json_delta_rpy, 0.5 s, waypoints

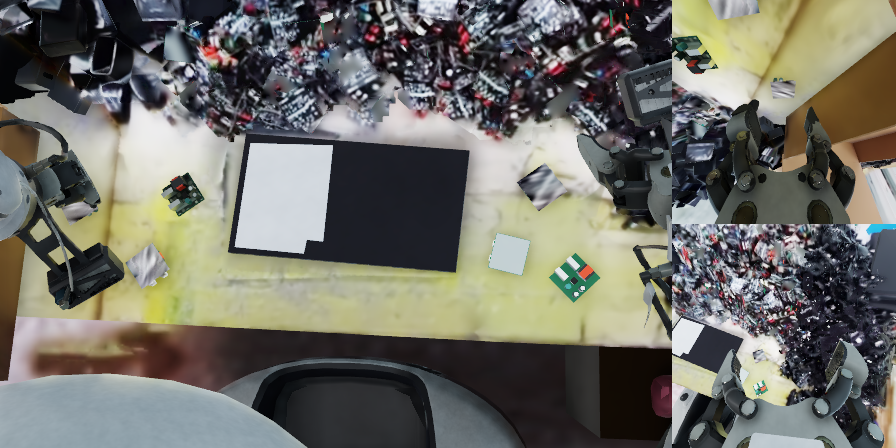R 353 -343 201, 77 22 -60, 29 -96 2, 121. L 307 251 65, 17 11 -98, -51 86 0, 59. Camera 157 -201 942, 13 16 -98, 3 -99 -16

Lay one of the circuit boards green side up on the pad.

{"right": {"position": {"x": -1.0, "y": 2.6, "z": -0.9}, "rotation": {"roll": -0.4, "pitch": 0.4, "yaw": 1.3}}, "left": {"position": {"x": 1.8, "y": 1.6, "z": -28.2}, "rotation": {"roll": 0.3, "pitch": 0.1, "yaw": -0.3}, "grip": 0.48}}
